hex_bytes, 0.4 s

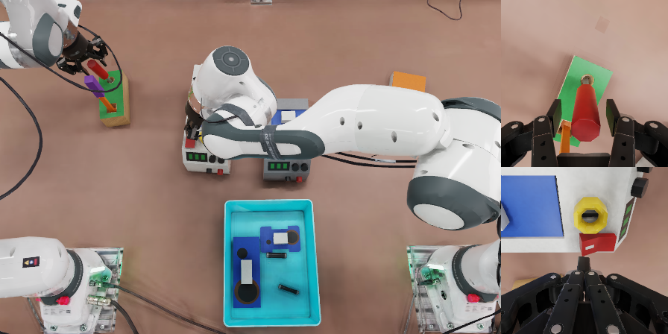R -183 884 416, -41 91 3, -8 0 -100, 0. L -475 896 619, 4 99 13, 85 -10 52, 53. Camera 1054, -1 95 32, 100 1 0

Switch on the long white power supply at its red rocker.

8467FB8A1800800800FFF80080080080080080067C
